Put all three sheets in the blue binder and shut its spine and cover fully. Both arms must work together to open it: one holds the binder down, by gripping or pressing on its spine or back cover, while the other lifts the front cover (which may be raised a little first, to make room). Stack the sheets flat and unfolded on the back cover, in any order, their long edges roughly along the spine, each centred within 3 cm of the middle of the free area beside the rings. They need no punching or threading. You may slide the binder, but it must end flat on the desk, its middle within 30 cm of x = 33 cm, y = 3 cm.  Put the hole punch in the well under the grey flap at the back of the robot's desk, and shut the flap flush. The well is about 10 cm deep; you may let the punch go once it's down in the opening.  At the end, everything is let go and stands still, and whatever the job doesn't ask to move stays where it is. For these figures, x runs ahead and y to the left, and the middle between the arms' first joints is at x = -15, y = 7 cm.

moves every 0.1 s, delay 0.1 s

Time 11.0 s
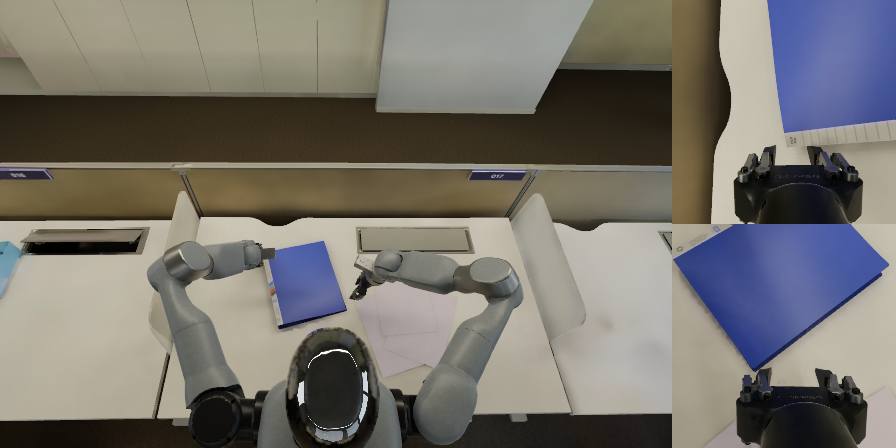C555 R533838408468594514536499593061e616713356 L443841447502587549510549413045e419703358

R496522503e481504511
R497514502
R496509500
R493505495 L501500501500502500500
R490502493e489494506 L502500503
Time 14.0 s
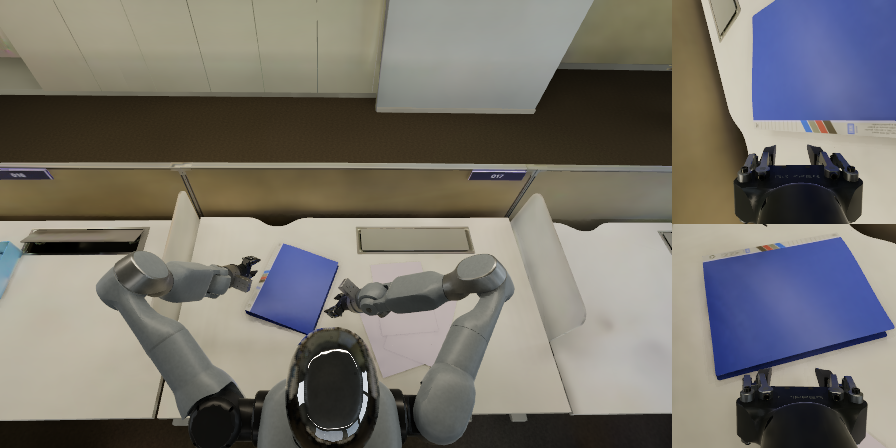C555 R512837395455584531556500583061e612713359 L444826426530575559471566430045e401689342

R509496520506499509500e521512487 L501491464503503495500
R508499512504500505500e514509491 L501492463502503495495
R503501504 L499493462502503495495
L500492464503503495500e478500469
L499493463502503495500e478501467
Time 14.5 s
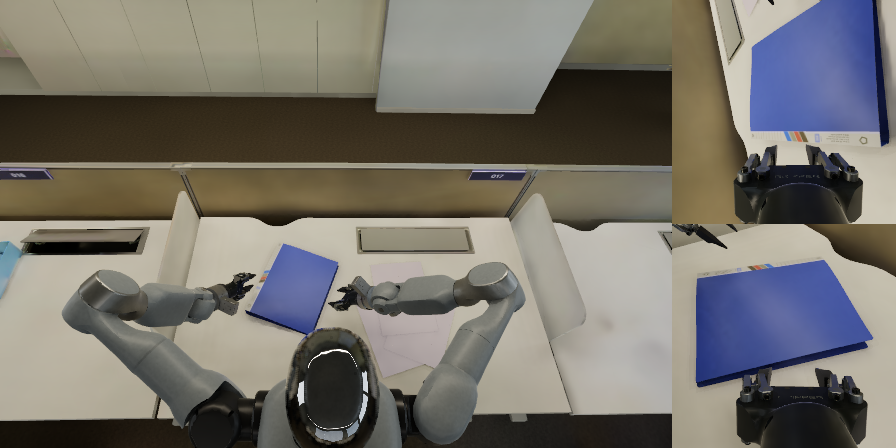C555 R515836402446576536555499584061e618715355 L443822408539569561473572436041e390687328

L500491464503503495500
L499491465503503496500
L500492464502503495500
L499491464502504495500
L498492464502503496500e493495477
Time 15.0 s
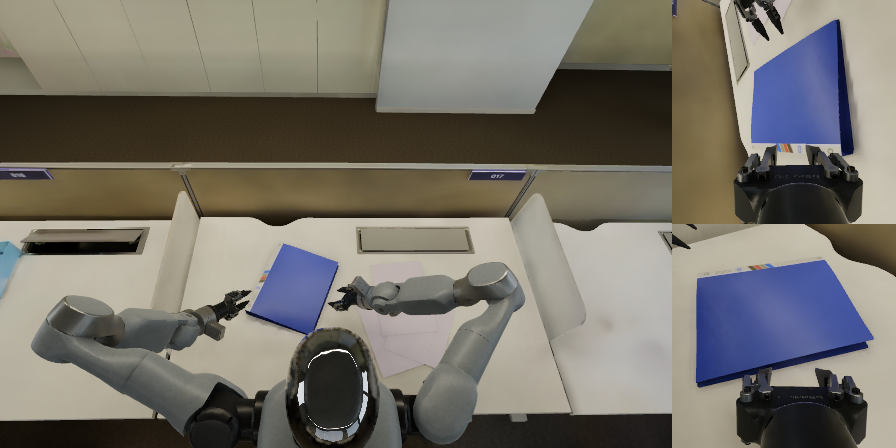C555 R515836402446576536555499584061e618716355 L442817391548562562476577442040e382687314

L498492465503503496500e495495481
L499491464503503495500
L497492465502503495500
L500495464502503496495
L503497464503503498495
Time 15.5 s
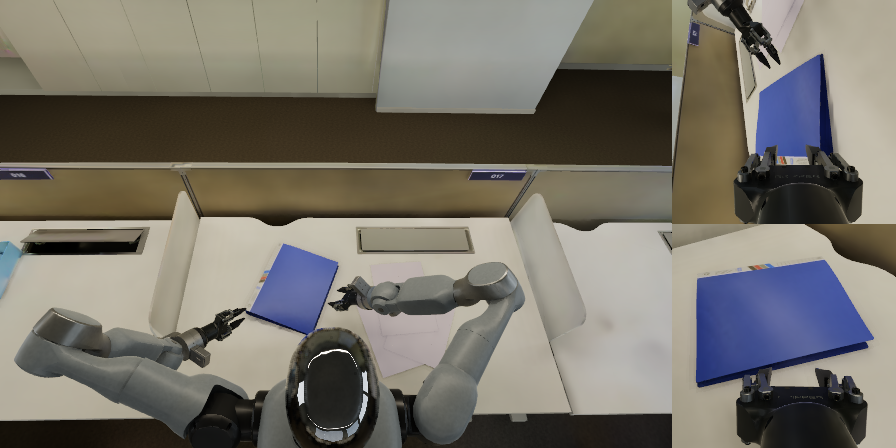C555 R515836402446576536555499584061e618716355 L441813373557554562479583448040e381684307

L503499476502502499500
L512510493502500503500
L522520503504500507500
L526518502503500505500
L524517504503499505500
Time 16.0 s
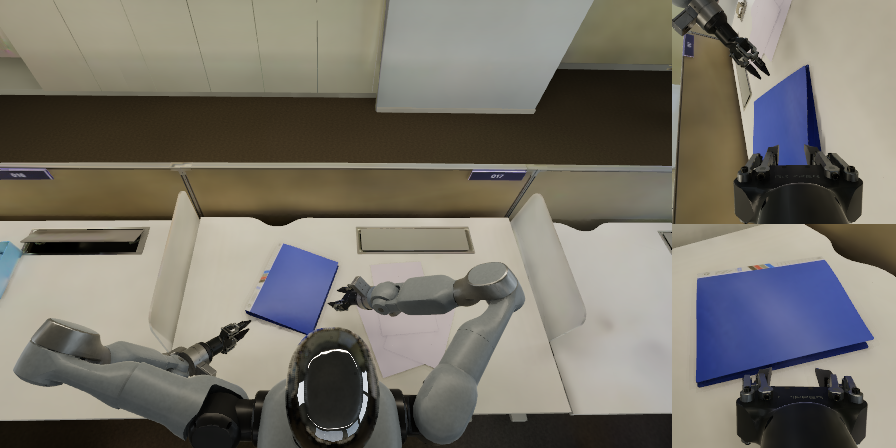C555 R515836402446576536555499584061e618716355 L447818366555554564473584453036e377692303

L525519506504500506500
L525518505503500506500
L514510505502499504500
L511506505502499502500
L511509504502500503500
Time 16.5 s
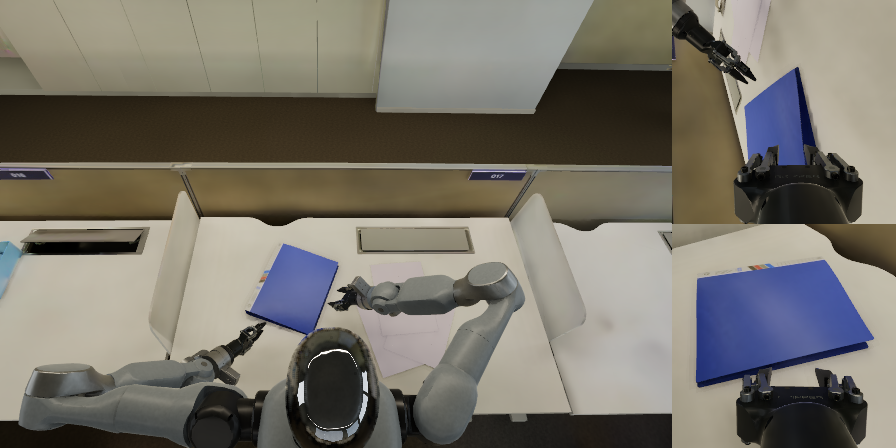C555 R515836402446576536555499584061e618716355 L457826368549556567464583457036e371714286

L509509504502498502500
L509506505502499502500
L508507502
L506505502501500502500
L505505501
